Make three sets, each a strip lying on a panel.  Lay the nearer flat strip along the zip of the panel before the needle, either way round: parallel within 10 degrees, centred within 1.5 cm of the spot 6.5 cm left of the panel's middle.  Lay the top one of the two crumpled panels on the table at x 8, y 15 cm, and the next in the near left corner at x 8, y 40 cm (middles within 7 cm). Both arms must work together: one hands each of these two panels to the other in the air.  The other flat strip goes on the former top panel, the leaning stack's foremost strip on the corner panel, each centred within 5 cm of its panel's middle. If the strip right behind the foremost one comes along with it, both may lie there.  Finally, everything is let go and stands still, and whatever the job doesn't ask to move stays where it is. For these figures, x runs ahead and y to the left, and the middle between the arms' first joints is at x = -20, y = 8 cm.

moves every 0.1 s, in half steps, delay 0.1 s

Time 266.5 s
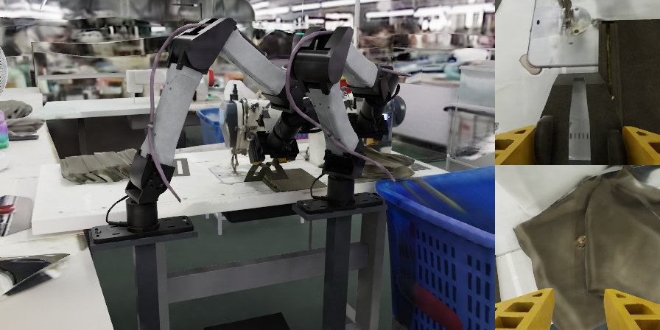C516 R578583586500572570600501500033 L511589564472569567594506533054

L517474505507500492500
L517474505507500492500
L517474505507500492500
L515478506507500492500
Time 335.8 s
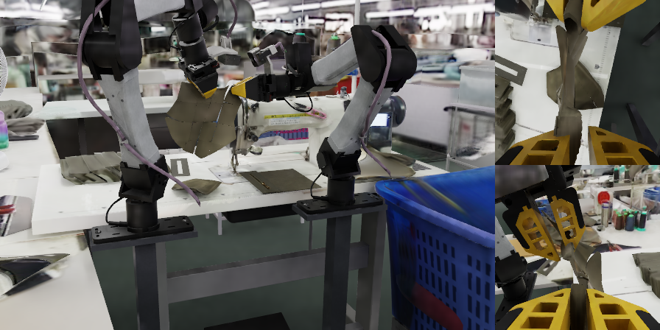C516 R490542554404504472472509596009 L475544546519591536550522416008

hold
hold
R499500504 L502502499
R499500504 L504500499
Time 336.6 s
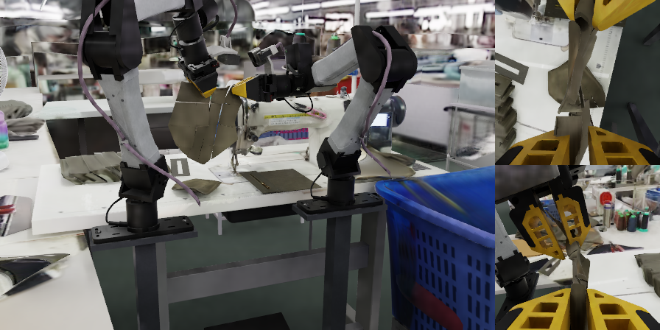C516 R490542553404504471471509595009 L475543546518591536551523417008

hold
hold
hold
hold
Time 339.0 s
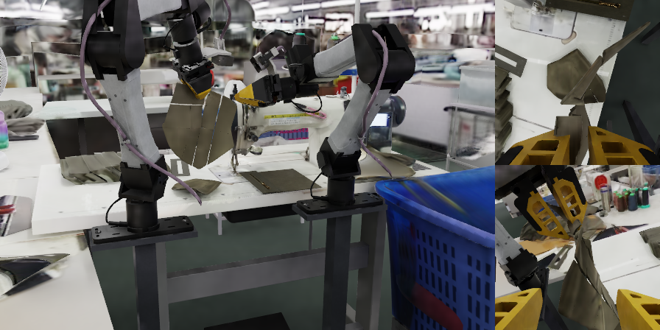C516 R495544554404512475480528594050 L469545546517593533556519419008

R531466528560504503500 L444498492494486492492
R534478527547508497500 L436500489492484491492
R541482531540514491500 L422502489490480491492
R529486528536510492500 L448500493494488492492
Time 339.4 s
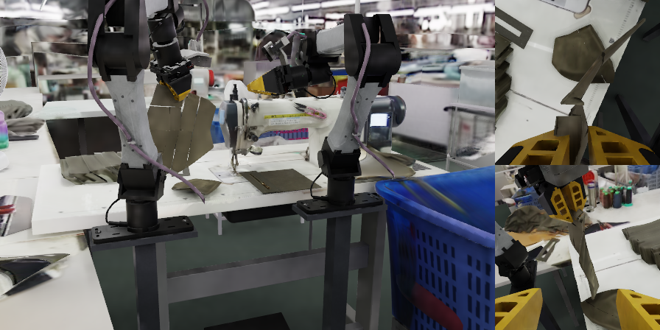C516 R501540556403518483486517597050 L457546546515594530567513427008

R526492526529510488500 L449500495494488492492
R527496523517514484500 L440502497492486491492
R531496522508518479500 L425504499490480491492
R525496516506514485500 L447498503494488492492
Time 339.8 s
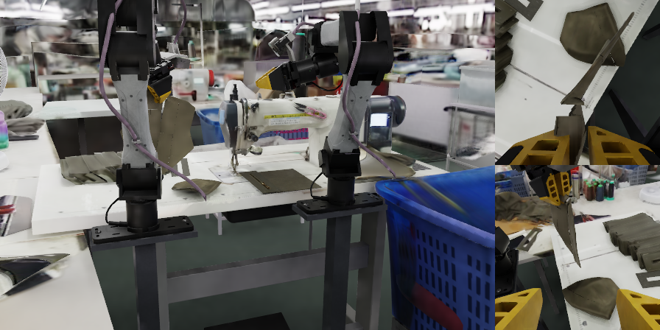C516 R506539560404526493494508600050 L445547544514595527576507435008

R525494516505514485500 L447490509498488493492
R527494514503516482500 L438486513500486494492
R532494518502520480500 L423488513500480494492
R526494512501516484500 L445490511502488494492
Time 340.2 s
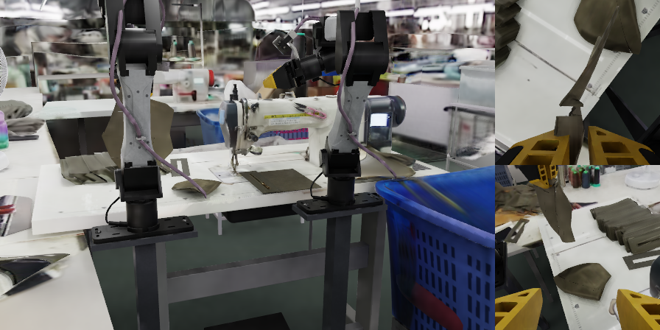C516 R510539562406534501504507600050 L434549545514596523583502444008

R526496512499516483500 L444490513504488495492
R530496513497518482500 L435488516503486497492
R533494516496522480500 L420490518501482496492
R526494512496518484500 L442492514501488496492
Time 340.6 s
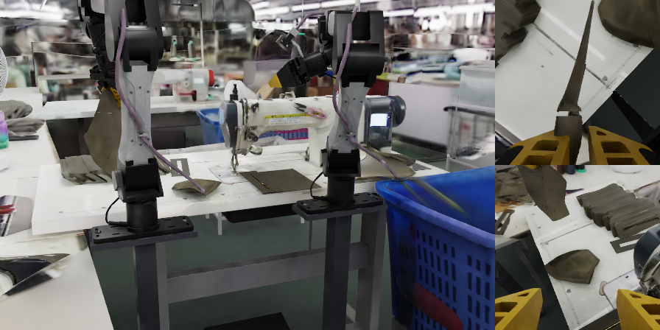C516 R515539564410542509513507599050 L422550546513597523588500452008

R526494512494518484500 L441492516503488497492
R530496513493522483500 L434490520504486499492
R535494515494524479500 L418490522504480499492
R528496511494520484500 L440494518502486499492
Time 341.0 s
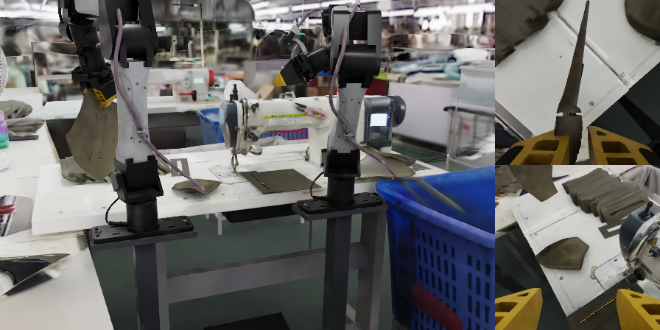C516 R519539566415550517523507597050 L411550548511597523592498460008

R528496511494520484500 L438492519504486499492
R532496512493522483500 L429490522506484502492
R536494513491524481500 L414492522504480501492
R528496511494520486500 L434496518504484499492
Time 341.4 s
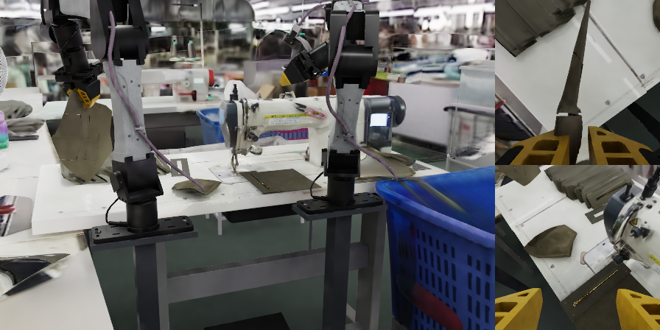C516 R523539568422558524533506594050 L400551551509597523595498468008

R530498511494520484500 L434496518502484499492
R532498512493522483500 L425494519504482501492
R537494515494526479500 L412496522504478501492
R530494511494522484500 L435498514501480498492
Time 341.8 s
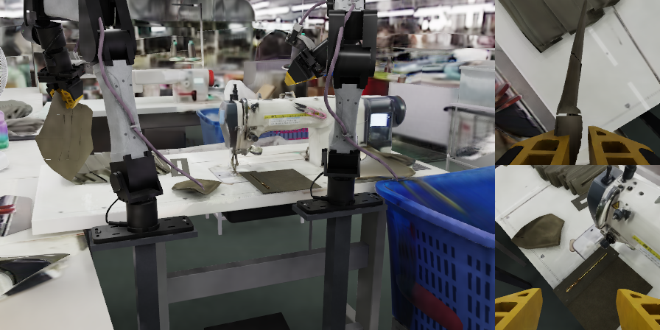C516 R527539570429564529542504591050 L388552554507597525597499475008

R532496512493522483500 L439506517501480498492
R536496513493524483500 L432510524502478501492
R539496516493528481500 L419516528502474501492
R532498512492522485500 L438514519500480500492
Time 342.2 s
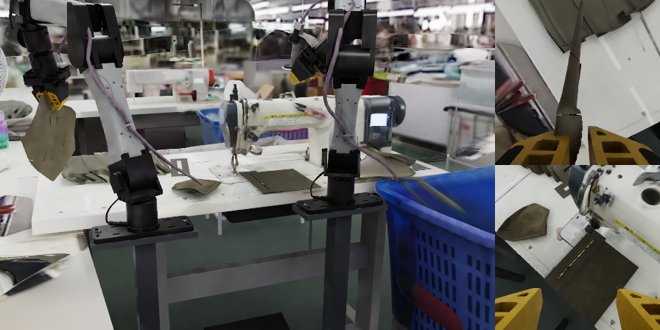C516 R532538572439571535551502586050 L378554558505597525599499483008

R521498508495516490500 L492514500500484500492
R513498506495510494500 L538512484501488502492
R509496505497506497500 L564508475503490503492
R505494504 L573502474507490511492
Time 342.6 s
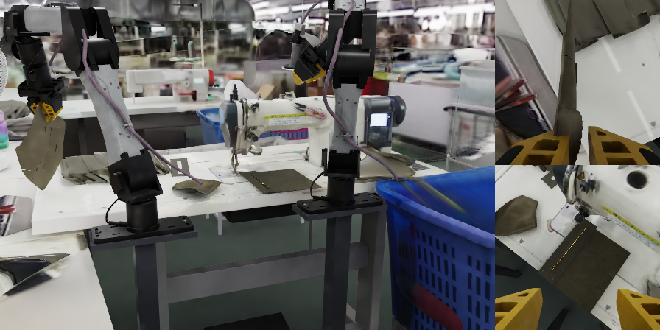C516 R535539572445575537556501583050 L376561558506597524599497490008

R503494503 L573508480510490516492
R502496501 L571520478508488515492
L566534476506488514492
L561542477507486517492
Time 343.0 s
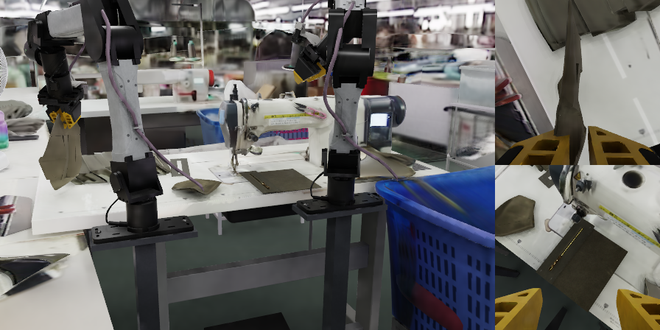C516 R535538573446575538557500582050 L388565555497595530600505492008

L559540476507486517492
L557540475507484517492
L555542477509484519492
L553544476509482519492
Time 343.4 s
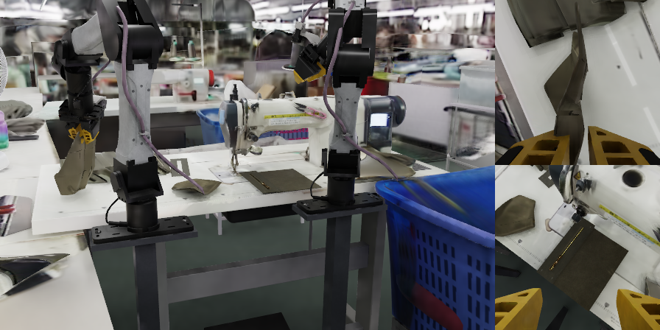C516 R535538573446575538558501582050 L399574553487593535599515495008

L552546474509480519492
L549546475511478520492
L545546474511478520492
L543546473511476520492
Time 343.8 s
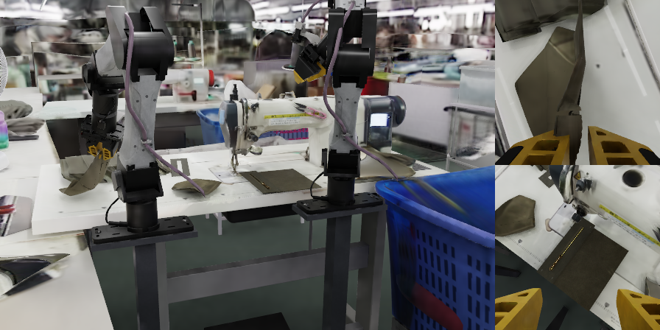C516 R535538573446575538558501582050 L410584550477588541597526499008

L541546475510474522492
L535542475510474522492
L515526479509476517492
L505518483510476516492
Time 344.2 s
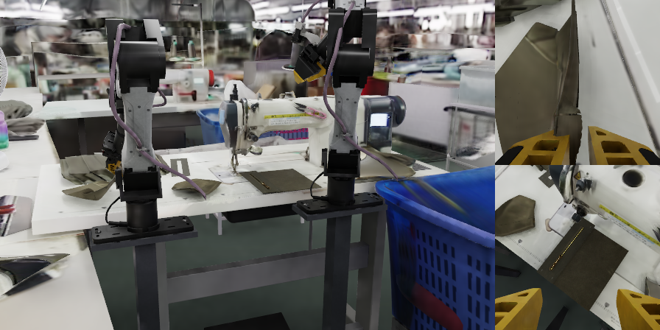C516 R535538573446575537558501582050 L420593547467584544594535504008

L505512489510478516492
L510514488509480513492
L505512489509482511492
L503508490509482511492
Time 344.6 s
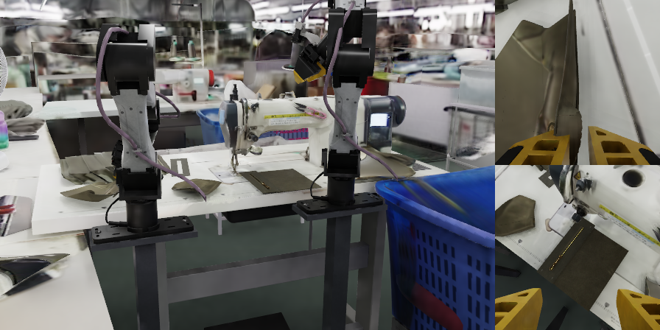C516 R535538573446575537558501582050 L423597545460580544591540510008

L500506492509484511492
L500504494508486509492
L498504493508486509492
L500506494506488508492
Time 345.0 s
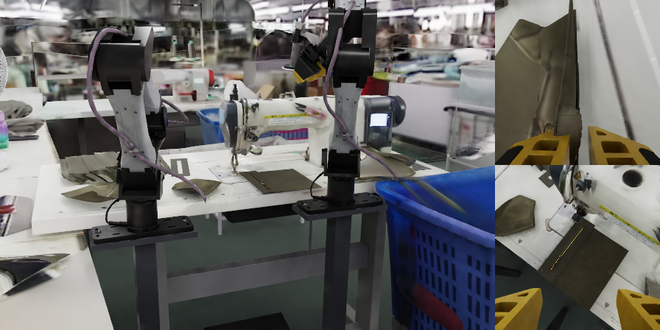C516 R535538573446575537558501582050 L425599544456578545589543514008

L500506494504488507492
L495504494504490507492
L492498498505490506492
L490496497503492505492
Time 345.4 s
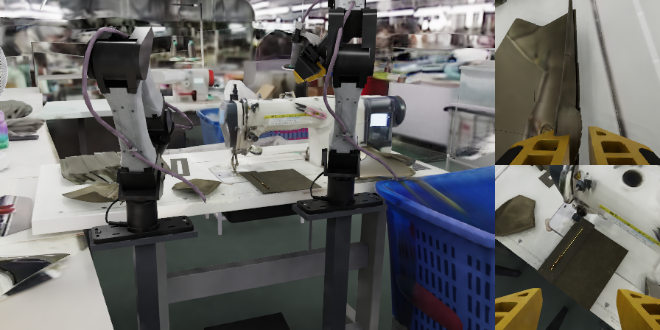C516 R535538573446575537558501582050 L427601543454576545588544516008

L492496498503492505492
L492496498503494505492
L492496498503494505492
L494498498501494502492
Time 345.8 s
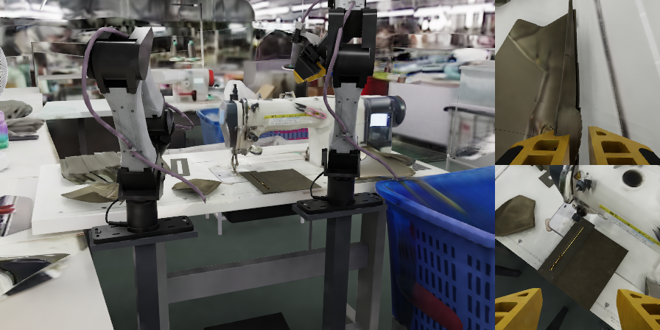C516 R535538573446575537558501582050 L426600543452575545588545517008

hold
hold
hold
hold
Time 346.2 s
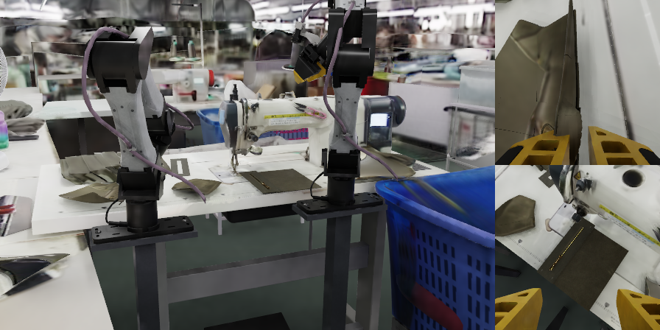C516 R535538573446575537558501582050 L425600543451575544587546520008

hold
hold
L501500502500502500526
L499500502500502500526
L499500502500502500517
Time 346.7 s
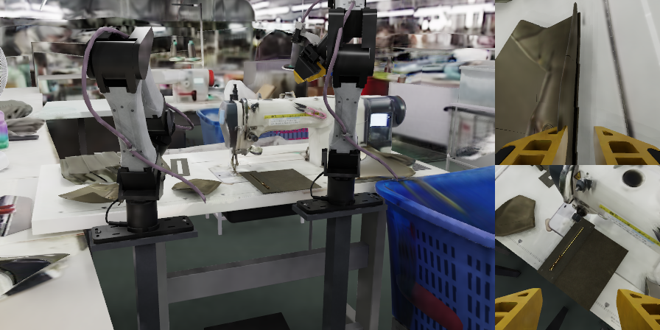C516 R535538573446575537558501582050 L425600543451575544587546520024

hold
hold
hold
L509488492
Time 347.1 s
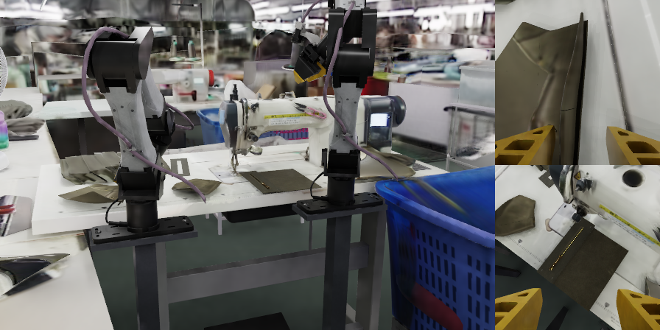C516 R535538573446575537558501582050 L425600543451574545587546520033

L517476484
L528442477
L534408483511496499500
L538382507520492496500
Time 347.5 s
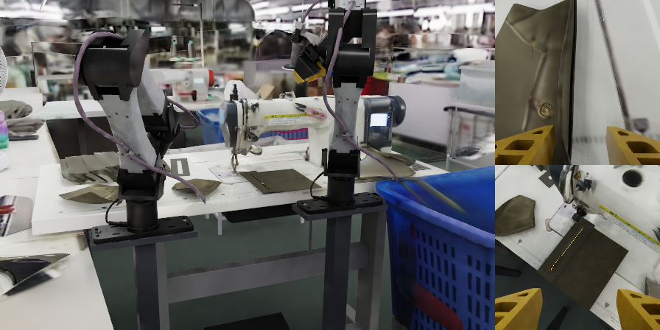C516 R535538573446575537558501582050 L429598537452578540587548511033

L539376524524490490500
L530410553521488485500
L521444577518490480500
L517470589511494476500
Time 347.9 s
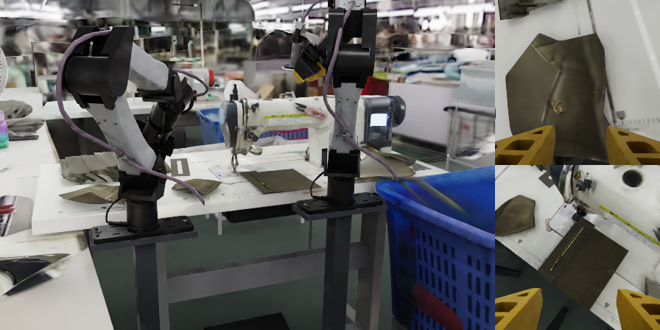C516 R535538573446575537558501582050 L435583541454577545589544515033

L514486558506498481500
L515482561506502481500
L518482574504502478500
L518480593506502475500
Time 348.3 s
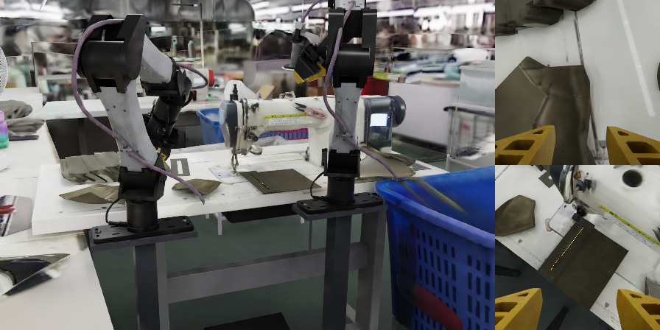C516 R535538573446575537558501582050 L437582551460580545592536518033

L515482567506504479500
L518482566506504479500
L519482577505504476500
L519480596506504475500
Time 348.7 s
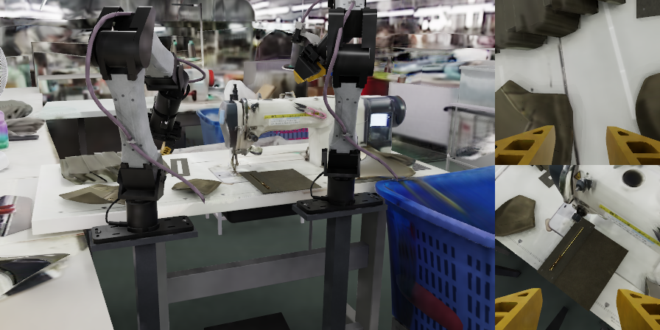C516 R535538573446575537558501582050 L439581562468583546595527518033

L515482567506504481500
L517484568506504481500
L518486579506502479500
L519486596507502475500
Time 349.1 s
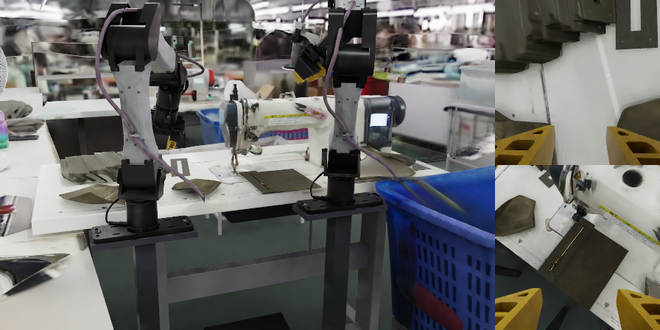C516 R535538573446575537558501582050 L441581573476585547597518517033

L515488567506502481500
L515492567506502481500
L518496579508500481500
L520502594506500481500
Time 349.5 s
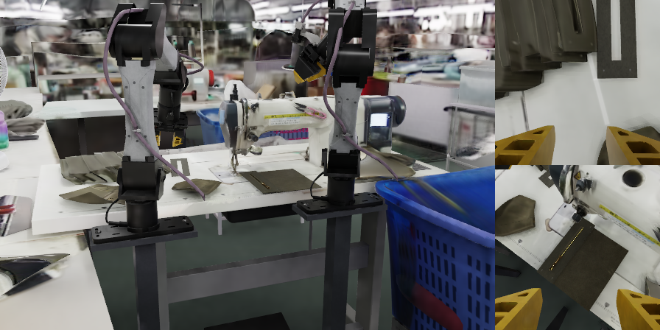C516 R535538573446575537558501582050 L444582585483586548598511515033

L514502565505498485500
L514506565505498485500
L516510572506498487500
L519518589506498487500
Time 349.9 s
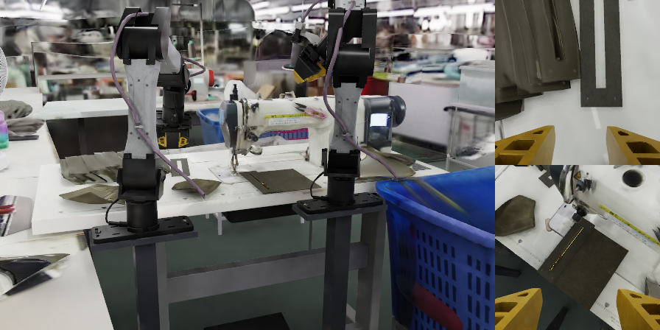C516 R535538573446575537558501582050 L446585597488586549599506515033

L515514561503498489500
L518518560505498491500
L522520567507498492500
L525526578504498493500
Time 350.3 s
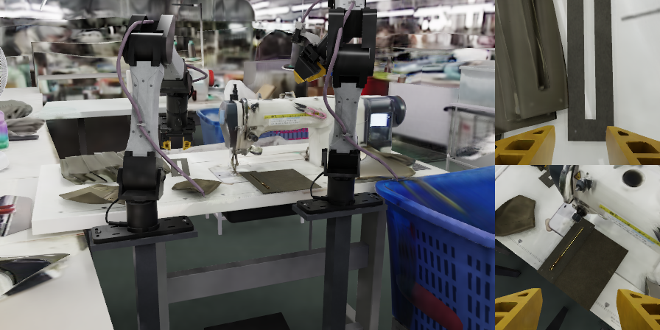C516 R535538573446575537558501582050 L448590605489587549599504515033

L521524556502498494500
L523518549502498494500
L524510545504498493500
L521508548506498493500
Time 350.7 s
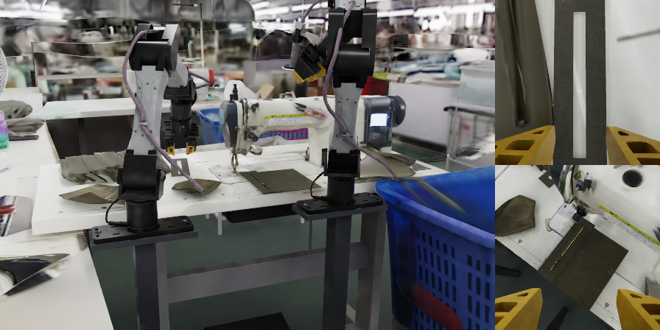C516 R535538573446575537558501582050 L449595613490587548599503516033

L520512539504498495500
L519510535
L517504532
L516502530
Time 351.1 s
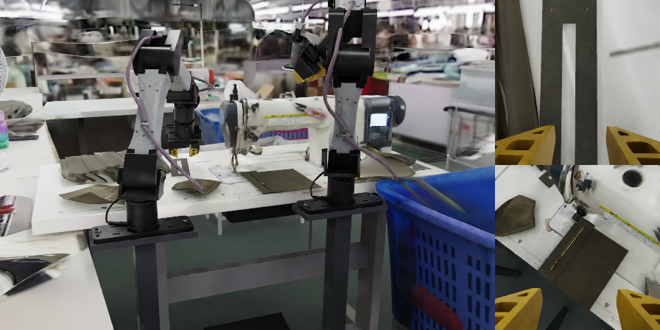C516 R535538573446575537558501582050 L451599617490587548599502516033

L515502527
L513504527
L513506525
L513502520
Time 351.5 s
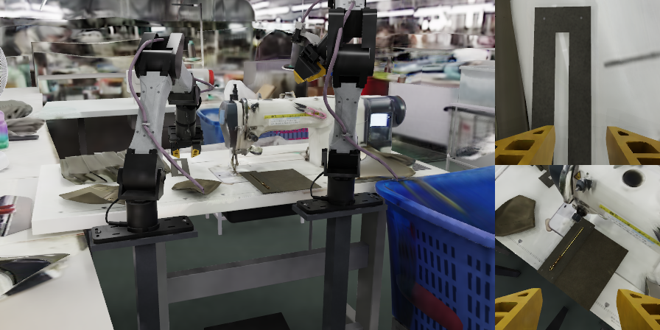C516 R535538573446575537558501582050 L452600620490587549599502516033

L512498516
L511494514
L509494513
L509496513
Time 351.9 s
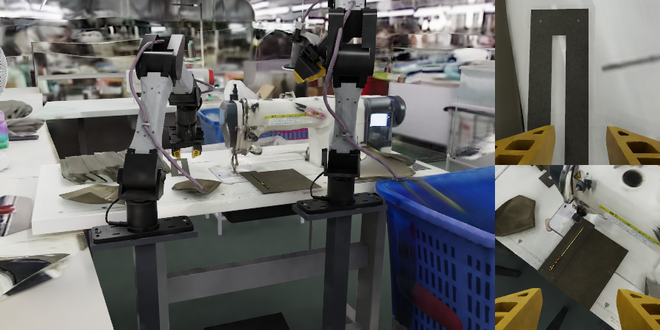C516 R535538573446575537558501582050 L452600621491587549599501516033

L509496513
L508498509
L506500502
L502502499
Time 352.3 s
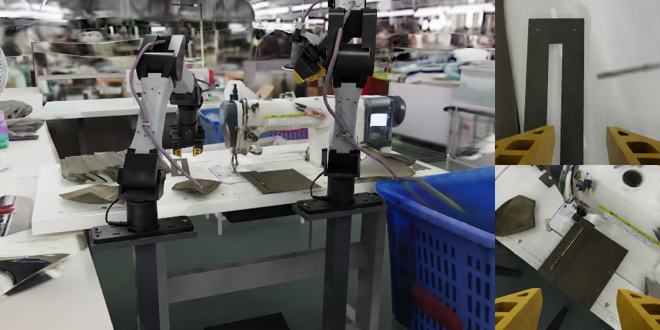C516 R535538573446575537558501582050 L453599623491586550599500517033

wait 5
L500514500
L500526500
L500534500500502500500
L499536496
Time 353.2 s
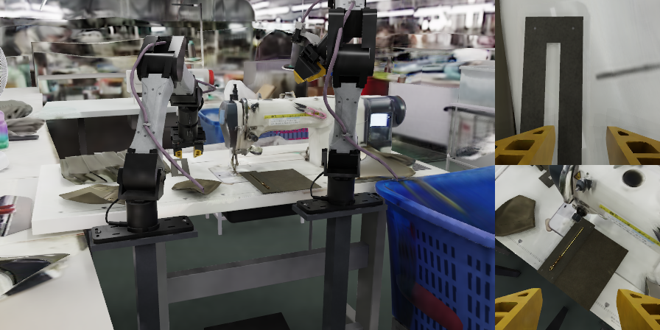C516 R535538573446575537558501582050 L453601623491586551598500517033

L499532489
L498534485
L498538485494502500500
L498542485494502500500
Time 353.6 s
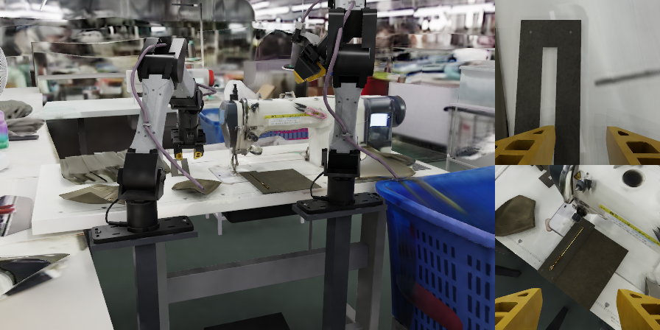C516 R535538573446575537558501582050 L453603625491585552598500517033

L499544483494502500500
L497538482
L497530482
L496526484
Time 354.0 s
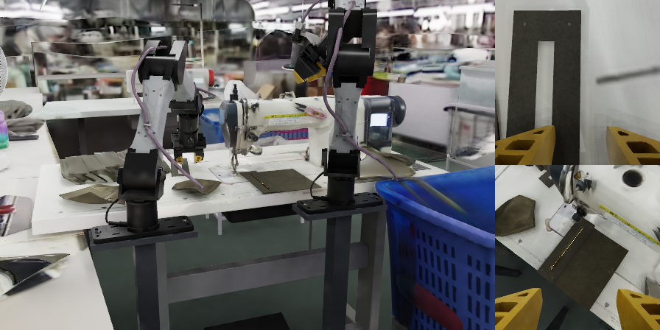C516 R535538573446575537558501582050 L453606624491585551599500517033

L496522484
L496522484
L496522484
L497518489
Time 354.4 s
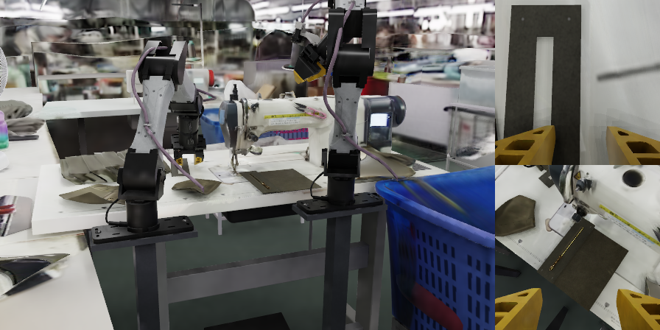C516 R535538573446575537558501582050 L453607624491586551599500517033

L498510493
L498508493
L498508493498502501467
L498508493498502501467
